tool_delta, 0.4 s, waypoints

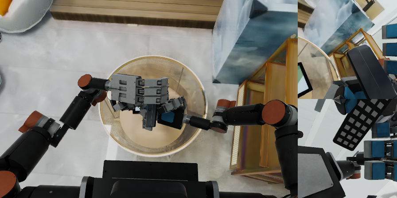R 9 900 298, -47 -70 -54, 80 -59 7, 23, tips -99 -61 139, -101 -115 137, -62 -109 119, -38 -126 116. L 5 893 368, 59 70 40, 73 -68 11, 68, tips -101 57 140, -115 140 143, -86 154 141, -56 166 137. Camera 1236, -1 93 37, 100 1 0

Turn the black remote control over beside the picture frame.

R500500500500500500499t501500500i500500500m500500500 L502507502500500500480t500504498i509485496m509485496r508485495
